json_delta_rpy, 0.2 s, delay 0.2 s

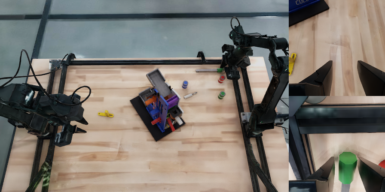R 319 -375 16, 0 24 -97, -100 1 0, 28. L -46 238 223, -13 -57 -81, -99 3 14, 30. Camera -310 11 1041, 43 1 -90, 0 -100 -1

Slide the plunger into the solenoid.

{"right": {"position": {"x": 0.0, "y": 0.0, "z": 1.2}, "grip": 0.00}, "left": {"grip": 0.38}}
